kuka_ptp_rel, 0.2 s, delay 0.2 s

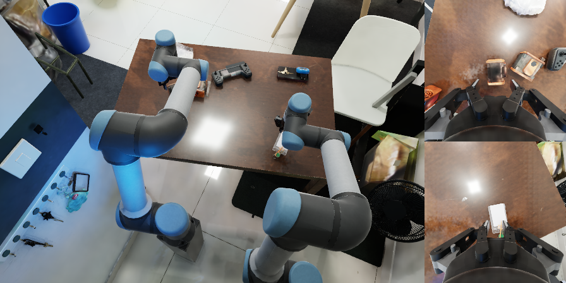R joints -170 -76 105 -128 -92 23, 550 -27 101, 15 -2 -99, -22 -98 -2, 34. L joints -165 -70 90 -110 -90 -29, 560 536 132, 0 0 -100, 69 -72 0, 73. Camera -133 31 1195, 41 18 -89, 40 -91 0

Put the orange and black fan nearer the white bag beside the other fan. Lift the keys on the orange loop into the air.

R: PTP_REL {A1 -0.07, A2 0.29, A3 1.09, A4 -1.69, A5 0.20, A6 -0.10}
R: GRIP(25.8)
L: GRIP(73.3)
